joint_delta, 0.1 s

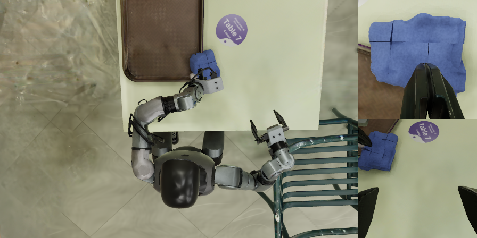R joints 10 -36 -67 -49 16 74 84, 173 -272 195, 73 36 -58, 39 -92 -7, 82. L joints -94 17 -72 15 -71 71 2, 291 -64 76, 22 -30 -93, -96 -26 -15, 0. Camera 439 -4 1361, -23 3 -97, 2 -100 -3

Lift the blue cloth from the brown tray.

L501501500497496503502500
